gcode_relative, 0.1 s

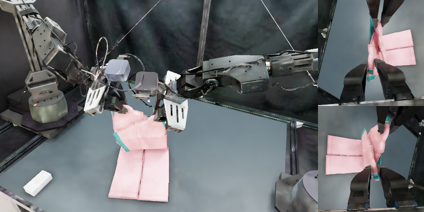R -34 -14 213, 13 61 -78, 81 38 44, 11. L -42 82 218, 46 -48 -75, -88 -31 -35, 12. Camera -472 -222 588, 74 34 -57, 43 -90 2

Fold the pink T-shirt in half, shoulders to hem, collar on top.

T1 G91 G1 X-3.9 Y-1.6 Z-4.1 A0.4 B-0.5 C-0.1 S0.0
T2 G91 G1 X-4.3 Y-1.4 Z-3.6 A0.1 B-0.2 C0.1 S0.0
